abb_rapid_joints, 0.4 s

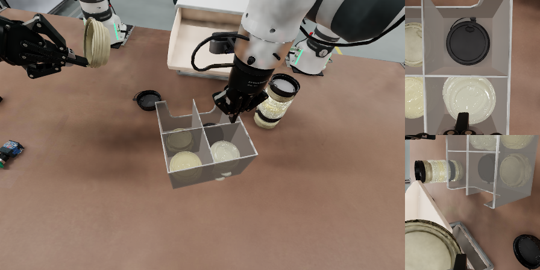R joints -21 38 36 -79 32 89 -22, 584 -264 300, -45 71 -54, 23 -49 -84, 1. L joints -23 44 -22 -65 13 106 118, 606 84 209, -4 -3 -100, -36 93 -1, 1. Camera 932 5 567, -59 2 -81, -9 99 9
T_ROB_R: MoveAbsJ [-20.8,37.9,35.5,-79.3,31.8,88.6,-21.6], vmax, fine, tool0;
T_ROB_R: g_MoveTo 0.6;
T_ROB_L: MoveAbsJ [-23.0,43.7,-21.5,-65.3,13.0,106.3,117.8], vmax, fine, tool0;
T_ROB_L: g_MoveTo 0.6;

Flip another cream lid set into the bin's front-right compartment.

T_ROB_R: MoveAbsJ [-21.3,38.0,37.3,-77.7,34.4,87.7,-22.7], vmax, fine, tool0;
T_ROB_R: g_MoveTo 0.0;
T_ROB_L: MoveAbsJ [-22.6,43.9,-22.1,-66.9,12.6,106.7,118.0], vmax, fine, tool0;
T_ROB_L: g_MoveTo 0.5;
